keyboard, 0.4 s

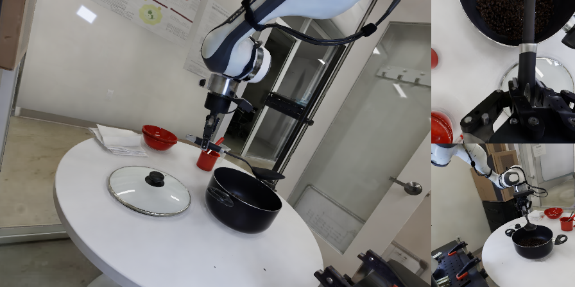R 46 193 683, 12 99 -2, -10 -1 -99, 28. Camera 369, 11 24 96, 92 -40 0

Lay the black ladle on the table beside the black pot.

> a1 r1 x28
